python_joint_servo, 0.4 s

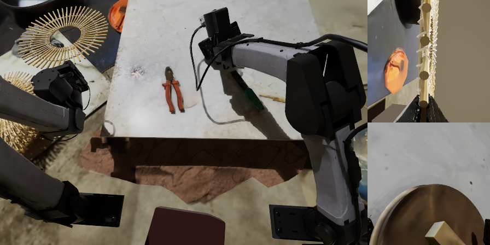R joints 29 144 108 -5 28 -13, 597 -74 192, 81 -9 -57, 23 -85 47, 94. L joints 10 113 29 74 -15 -91, 428 429 241, 90 41 -17, 16 6 99, 6. Camera 59 16 703, 36 5 -93, 6 -100 -3
right.servo_j([0.500, 2.507, 1.892, -0.087, 0.487, -0.225])
right.gripper.move(0.094)
left.servo_j([0.181, 1.965, 0.503, 1.298, -0.256, -1.591])
left.gripper.move(0.006)

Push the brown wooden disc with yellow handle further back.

right.servo_j([0.494, 2.385, 1.919, -0.291, 0.438, -0.122])
left.servo_j([0.077, 1.832, 0.310, 1.391, -0.140, -1.565])
left.gripper.move(0.000)
